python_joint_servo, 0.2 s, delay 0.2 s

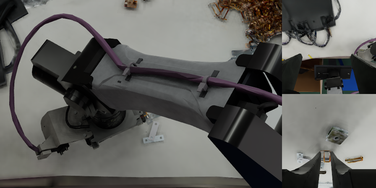R joints 59 118 80 -53 0 -56, 208 28 13, 1 0 -100, 91 42 1, 17. L joints 12 86 110 -88 5 9, 270 305 306, 44 0 -90, 2 -100 1, 87. Camera 0 -2 703, 35 2 -94, 0 -100 -2
right.servo_j([1.032, 2.054, 1.401, -0.917, 0.003, -0.969])
right.gripper.move(0.017)
left.servo_j([0.205, 1.501, 1.920, -1.543, 0.090, 0.156])
left.gripper.move(0.087)

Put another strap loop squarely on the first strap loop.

right.servo_j([1.036, 2.015, 1.459, -0.980, 0.001, -0.955])
right.gripper.move(0.000)
